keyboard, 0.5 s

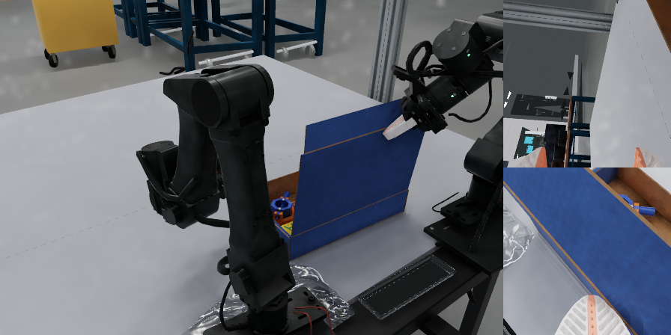R 255 380 762, -70 71 6, 15 6 99, 0. L -47 479 819, 62 5 78, 6 99 -12, 47. Camera 625, 0 51 86, 100 0 0

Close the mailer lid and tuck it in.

R> a30 f6 w51 k2 e2 l6 L> x1
